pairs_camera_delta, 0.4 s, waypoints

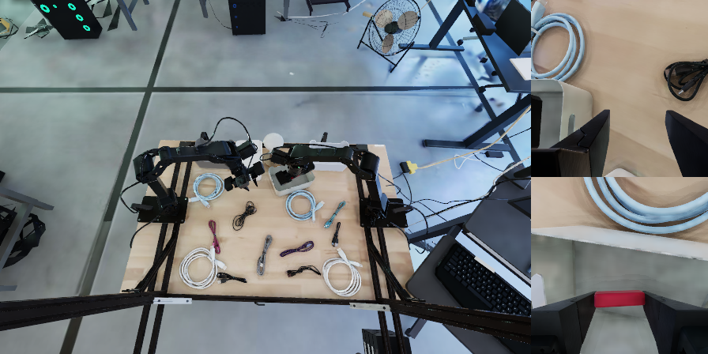R 141 -4 1093, 7 29 95, -89 45 -7, 50. L -57 42 967, 45 65 62, -88 44 17, 38. Camera 1027, -1 -43 -90

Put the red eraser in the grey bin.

R: position x=+1 y=+4 z=+8 rotation rx=+0.0 ry=+0.1 rz=+0.0 grip=-41 | L: position x=+1 y=+0 z=+3 rotation rx=+0.3 ry=+0.2 rz=+1.0 grip=-1
